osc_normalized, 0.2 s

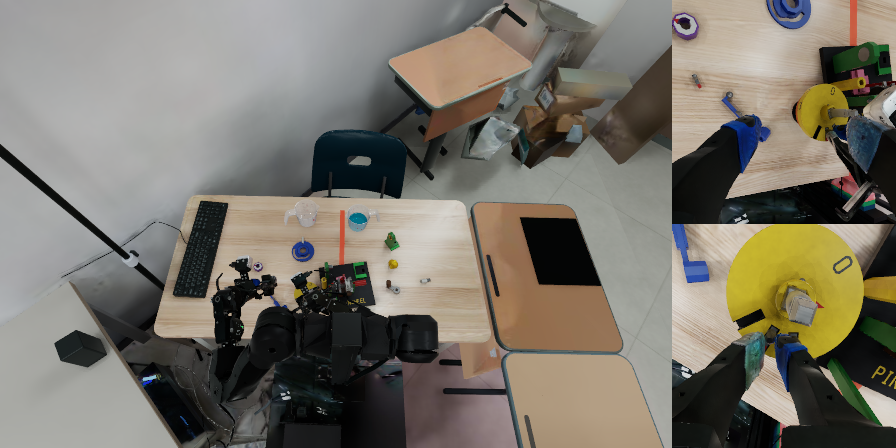R 198 120 87, 28 20 -94, 58 -81 0, 6. L 221 242 211, 57 -34 -75, -1 -91 41, 56. Camera -172 31 1268, 50 0 -87, 3 -100 2

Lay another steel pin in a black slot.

[0.004, 0.002, 0.000, 0.001, -0.002, 0.002, 1.00, 0.000, 0.000, 0.000, 0.000, 0.000, 0.000, -0.22]
